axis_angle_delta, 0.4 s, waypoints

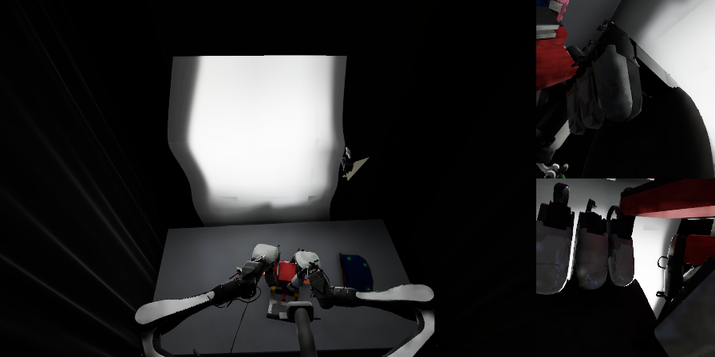R 422 -52 138, 14 69 -71, -98 20 -1, 82, tips 25 131 76, 30 22 84, 25 75 10, 40 75 -2, 55 74 -17. L 411 24 186, -15 -71 -69, 98 -20 -1, 74, tips 30 -125 72, 32 -24 77, 16 -73 11, 31 -72 -3, 44 -72 -18. Camera -56 55 1193, 70 -2 -71, -4 -100 -2

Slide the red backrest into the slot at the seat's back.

right position: 0.0 0.0 0.0; rotation: -0.58 -0.73 -0.35 0.1; gripper: 3.8; thumb: 0.0 0.0 0.0; index: 0.0 0.0 0.0
left position: 1.1 -0.2 0.0; rotation: -0.02 0.34 -0.94 0.2; gripper: 3.0; thumb: 0.0 0.0 0.0; index: 0.0 0.0 0.0; ring: 0.0 0.0 0.0
